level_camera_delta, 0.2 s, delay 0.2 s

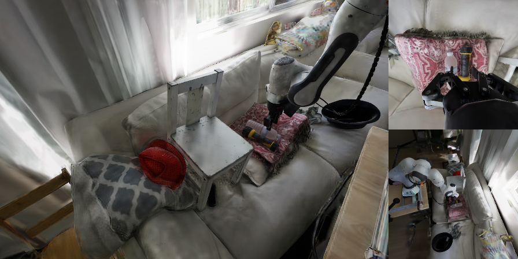R 346 670 702, 9 100 2, -72 8 -69, 55. Camera 843, -5 69 72, 100 7 0

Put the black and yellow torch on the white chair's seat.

R475509503498501507501
